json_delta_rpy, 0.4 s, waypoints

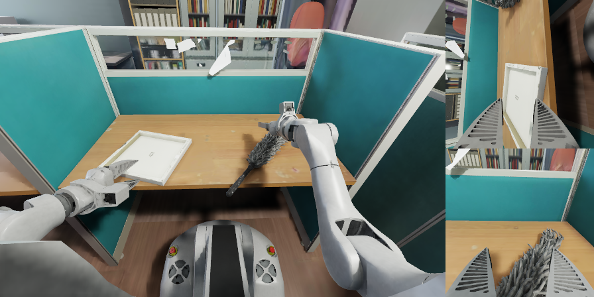R 510 -233 125, 89 -1 -45, 0 -100 3, 119. L 224 322 94, 87 -20 -45, -46 1 -89, 63. Base. Camera -230 25 561, 78 -2 -62, -1 -100 2

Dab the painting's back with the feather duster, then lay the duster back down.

{"right": {"position": {"x": -37.9, "y": -19.3, "z": 102.6}, "rotation": {"roll": 1.0, "pitch": -7.5, "yaw": -0.1}}, "left": {"position": {"x": 11.0, "y": -121.2, "z": -1.7}, "rotation": {"roll": -21.8, "pitch": 5.5, "yaw": 2.0}, "grip": 0.55}, "base": {"forward": 0.0, "left": -0.4, "turn_left": 0.0}}
